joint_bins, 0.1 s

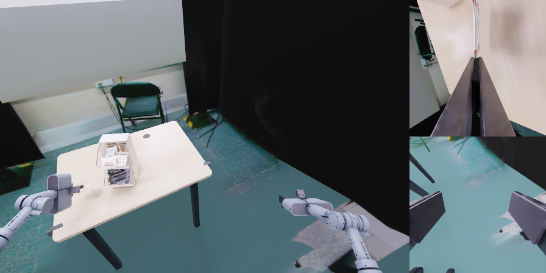R joints 116 -78 -88 -79 17 51 -8, 624 -388 80, 69 3 -72, 3 -100 -1, 88. L joints -109 -64 99 -75 -20 35 79, 685 636 74, 71 4 -71, -70 -7 -71, 0. Base. Camera 118 -2 887, 76 1 -65, 1 -100 -1

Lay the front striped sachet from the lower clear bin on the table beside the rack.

128 128 128 128 128 128 128 254 126 126 128 132 131 123 129 0 128 128 128
